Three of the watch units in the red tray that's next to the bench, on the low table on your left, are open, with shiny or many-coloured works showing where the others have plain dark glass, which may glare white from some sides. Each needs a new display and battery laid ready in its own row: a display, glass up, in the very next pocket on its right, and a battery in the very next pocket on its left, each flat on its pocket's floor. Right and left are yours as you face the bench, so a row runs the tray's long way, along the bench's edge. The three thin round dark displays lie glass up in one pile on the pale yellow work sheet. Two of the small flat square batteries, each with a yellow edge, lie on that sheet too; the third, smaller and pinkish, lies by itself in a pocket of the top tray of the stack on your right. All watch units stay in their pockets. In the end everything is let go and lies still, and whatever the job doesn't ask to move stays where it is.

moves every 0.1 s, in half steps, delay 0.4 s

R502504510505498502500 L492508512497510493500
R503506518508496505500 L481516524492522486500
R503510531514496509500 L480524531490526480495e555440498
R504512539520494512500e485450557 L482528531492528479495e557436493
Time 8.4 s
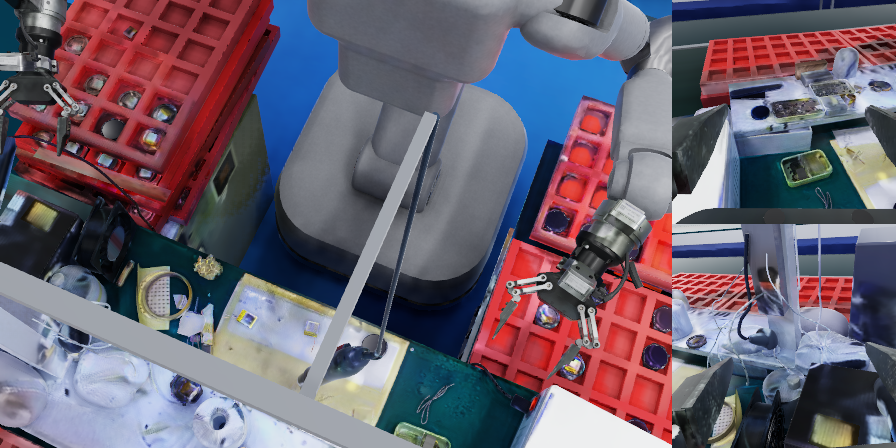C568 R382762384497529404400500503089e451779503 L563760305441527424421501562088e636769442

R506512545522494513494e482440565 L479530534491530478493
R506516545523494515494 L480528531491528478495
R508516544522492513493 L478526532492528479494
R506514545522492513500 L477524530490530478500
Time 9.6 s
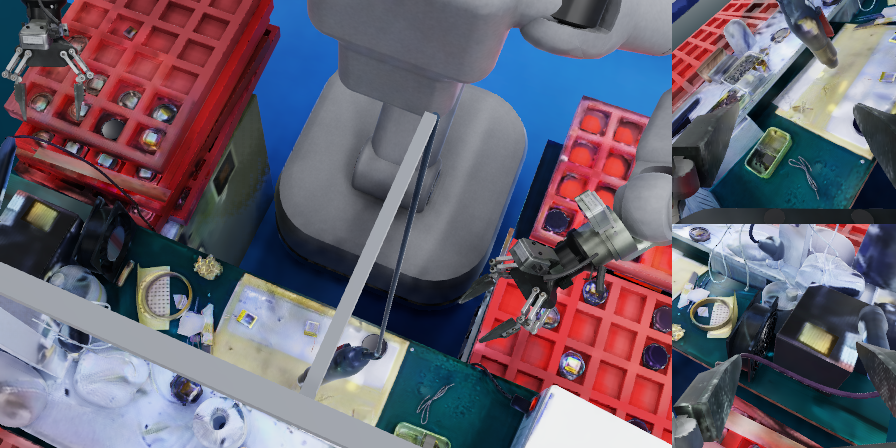C568 R385770406498562422403479486079e446753526 L547773324420546461480541589074e655747428

R510514543522492513500 L467524526490530480494
R508512542520494512500e507436529 L467526526490530480500
R508514542520494512495e507430529 L468526523490530480495
R507518547524492512495 L467526521490532480500
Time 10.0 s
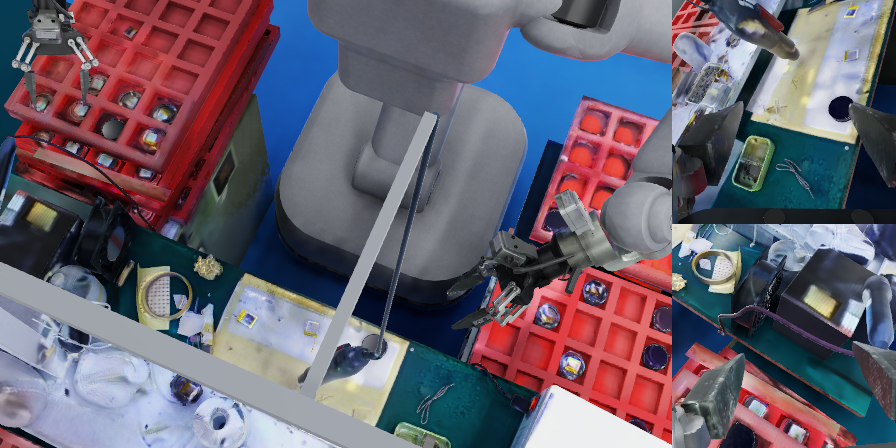C568 R386772414496572431406473478073e446744531 L542778329421555473503547588069e659740418

R506516545522492513494 L469528519490530478495
R508514542520492514500 L470530518490530478500
R508514544522492513500e512442519 L469530519490532478495
R508514544522492513500e511434517 L472532515489530476500
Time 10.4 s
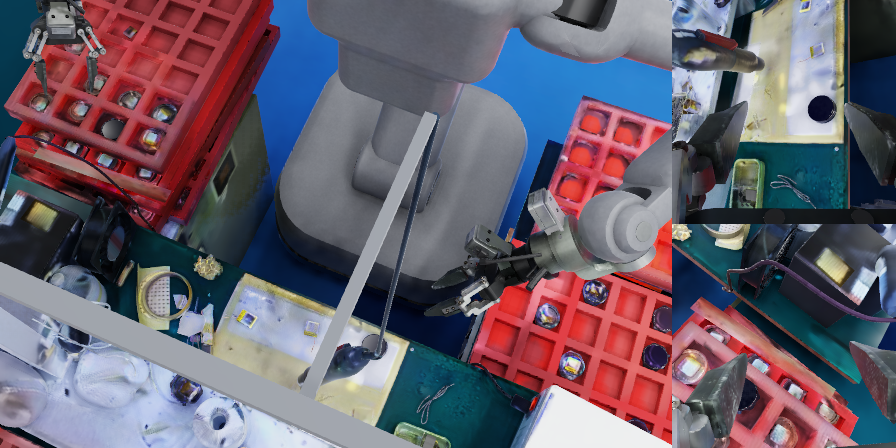C568 R388775423492581441410469470070e448734536 L535783334425564486529551581064e661727401

R508518548521492511495 L470534516491530476495
R509520550521490509495 L467532515491530478500
R510522558520488503492 L464530507490530478495
R510524565518486497494e517446511 L463528504490530480500
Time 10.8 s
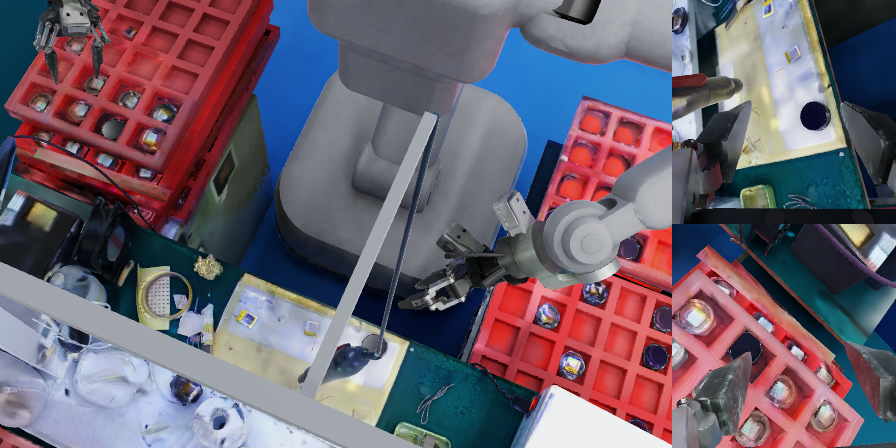C568 R389778431487588453415466460066e450726539 L528787337433574496553552567059e653698376

R505526569518486495493e516440509 L461526500490530480495
R506528571518488495495 L463526497490530478500
R506528571518488497493 L461526494490530478495
R506530571518486497495e512456504 L460524490490530480500
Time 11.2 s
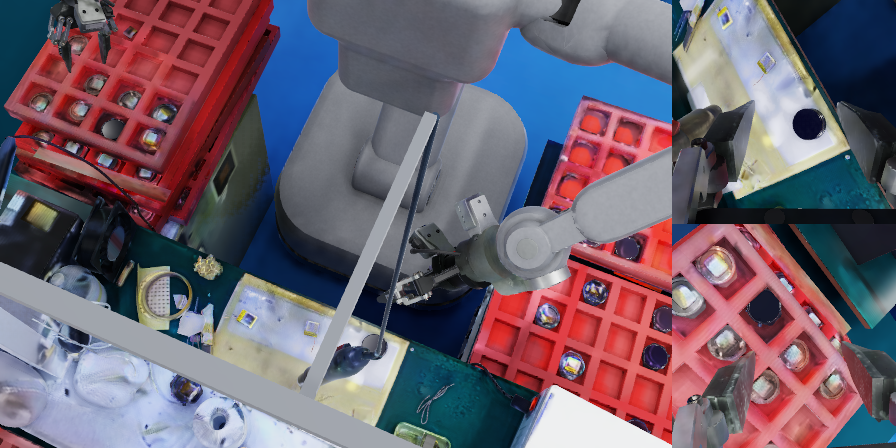C568 R391782441487593465421469448059e453717541 L521794339446584503574546549055e634680357

R507532568518486495493e507458502 L459524488488530481495
R505534569518488495495 L459524488488530481500
R506534566518488495493 L460524490490530480495
R506536566518486495495 L461524487490530478500
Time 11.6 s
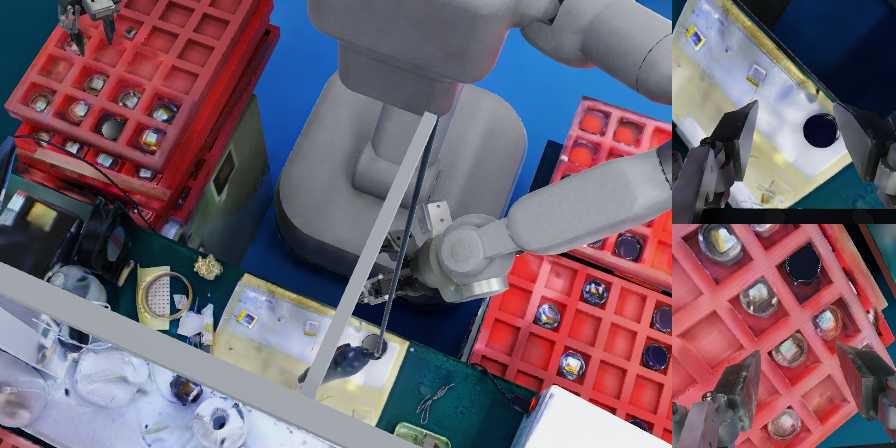C568 R392787454492596475426477437052e455709542 L513799339461592508589536529050e612673346

R506538566518486495493 L461524487488530479500
R506538566518486495495 L459526488488530481500
R507540562518486495493 L459528488490530480495
R506538554516488496495e496504500 L463524488491526482495
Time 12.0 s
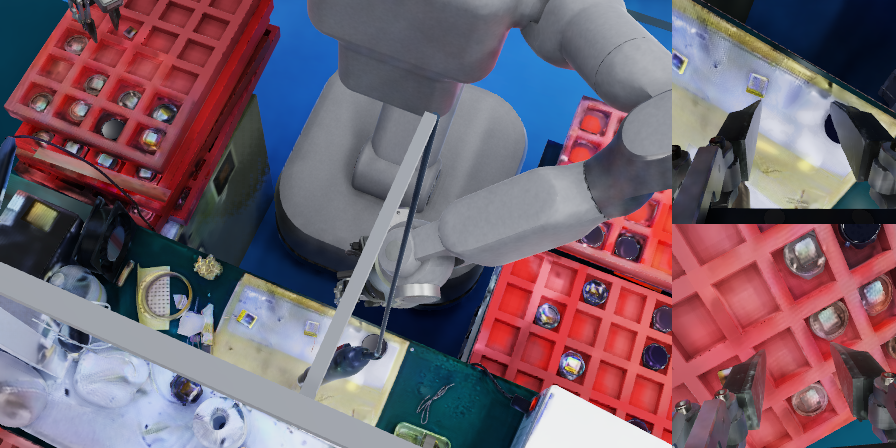C568 R392793467496599486433486427045e456703542 L506804338477597507597523505046e590670340

R505526535509492496500e498512501 L473514491494516490500e463532488
R502522523 L477518492495510493500e483544483
R500522522 L473524496498508494500
R502522521 L473522497498510494500
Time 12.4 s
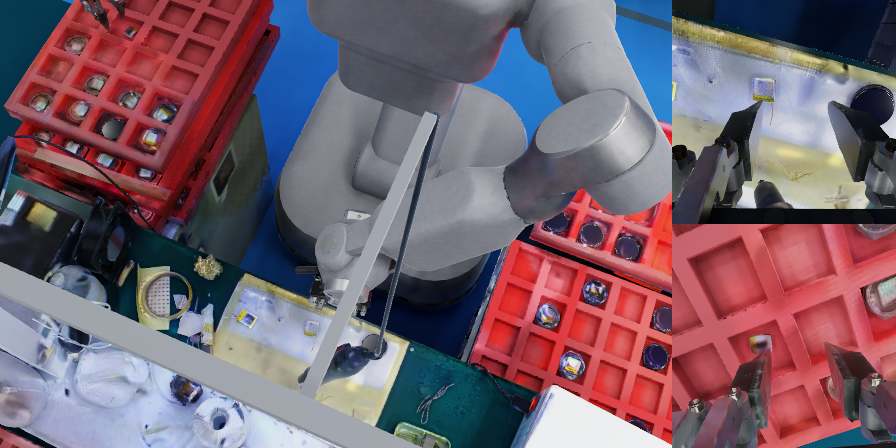C568 R393802481499600499442499419037e456700542 L498810336494600503598506480041e570673338

R502518516 L481514495497506497500e489538489
R502512510 L487514494e509544484
R500510504 L487516501
R499508503e505514502 L489514500
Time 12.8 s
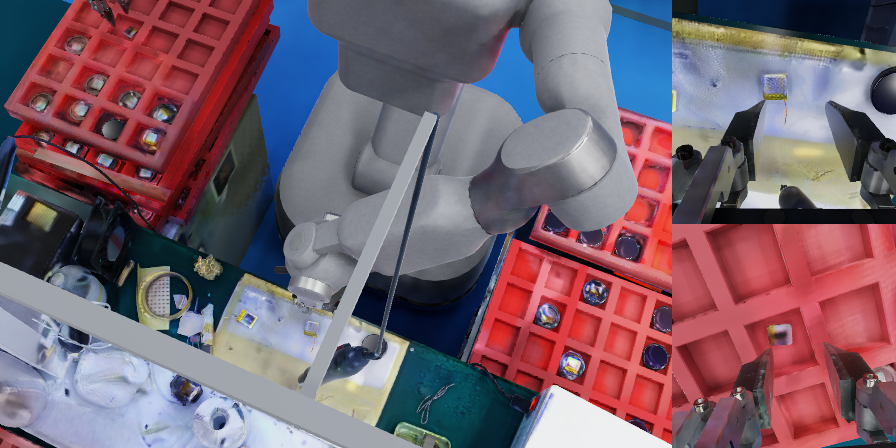C568 R393805484500600500443500418036e456701542 L494813335499600500597501474040e563678336

R501508502e505514502 L492514497e506534489
R501508502 L493514498e512540487
R501510504 L493514503
R499506503 L494508500
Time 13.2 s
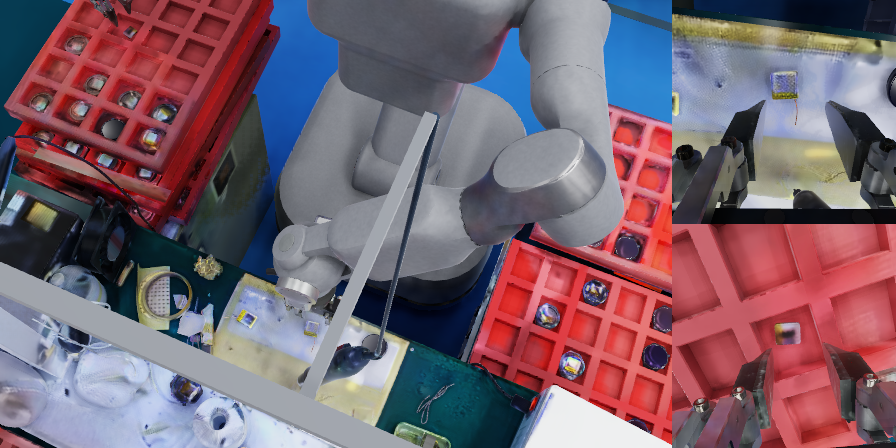C568 R394808486500600500443500418036e457702543 L491816334500600499596500472040e563685334

L497504497
hold
hold
hold
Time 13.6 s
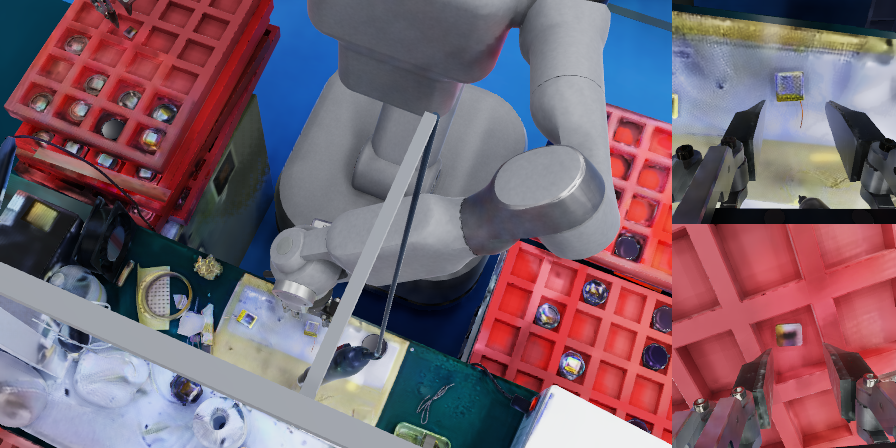C568 R394809486500600500443500418036e457704543 L490818334500600499596500472040e563690333

R500516504500506500500 L498516501500494500500
R500532506500512500500 L501532502500488500500
R502526506500508500500 L503526503502490499500
R501522504 L505524502e514540491
R500524504 L502524499e515544490
R501522504 L500522506
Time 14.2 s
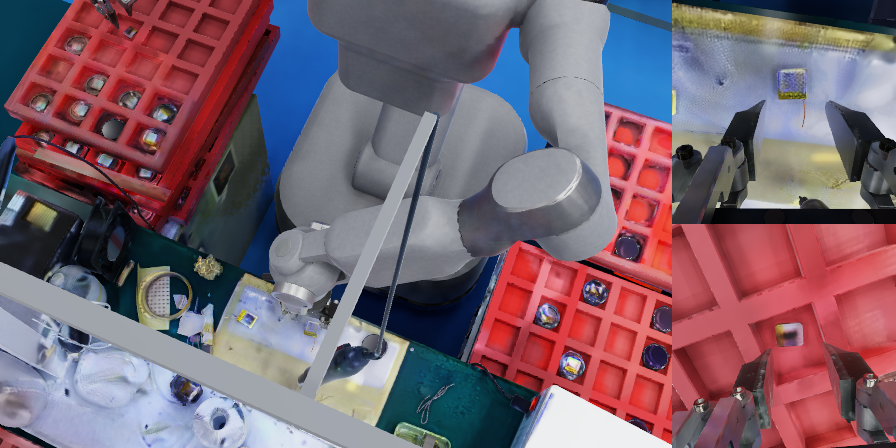C568 R394811487500600500441500420036e457704543 L490820334500600499597500475040e563691333

R502518499 L499516503
R499516498 L499514496
R500516500 L500516500e509532496
R500514500 L502516499e513534495
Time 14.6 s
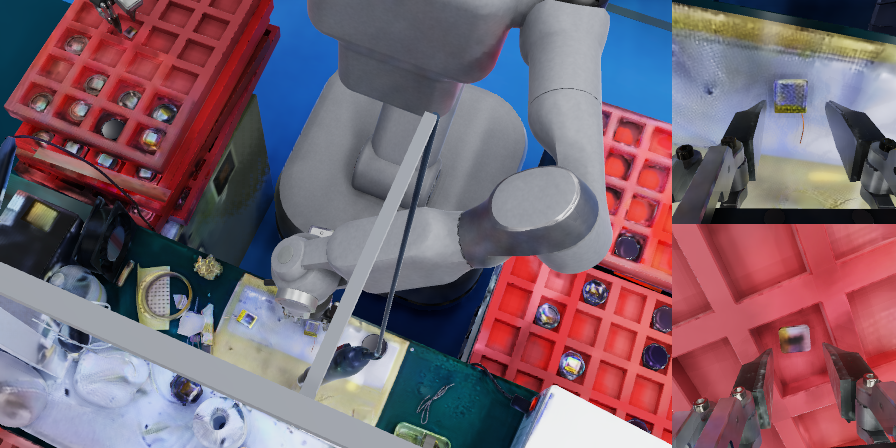C568 R394816488500600500439500421036e457706543 L490826335500600500597500478040e564698331

R500514500 L501514502
R498512501 L500512500
R500508500 L501508497
R500508500 L502508499e512522498
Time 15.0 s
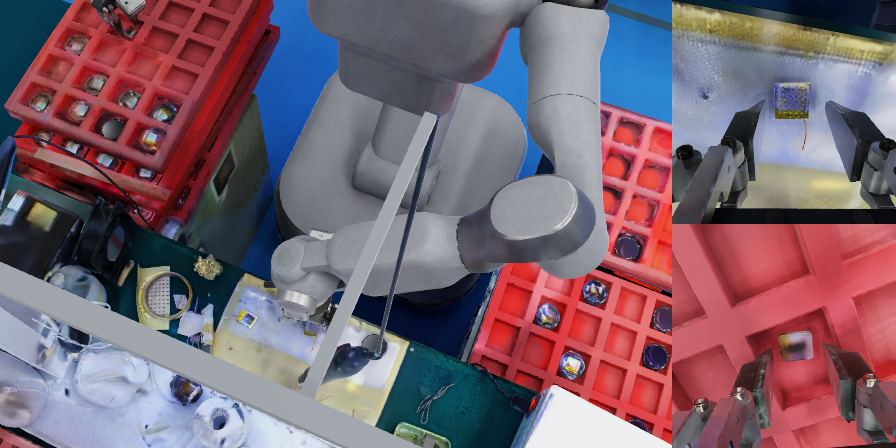C568 R394819488500600500439500421036e456707542 L490828334500600499597499477040e564701331

R500506500500502500480 L502506499500498500476e512522498
R501506502500502500480 L503506501500496500476
R501506504502502499486 L505506502500498500482
R505506507502502499494 L505506502502500499493
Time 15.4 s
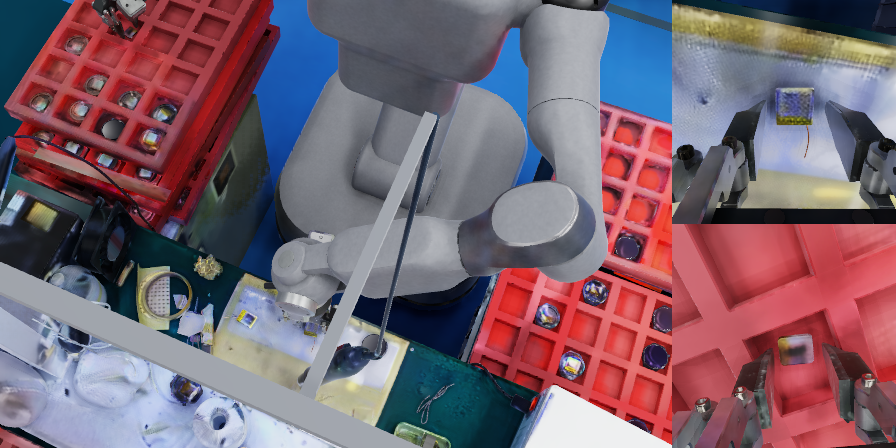C568 R394820488500600500439500421035e455707542 L490829334500600499597500477040e565704330

R505504507502502499494e503508501 L505506502501500497493
R505504507501500497494 L505506502499500498493
R505504507501500497504 L505506502
R505506507 L505506502
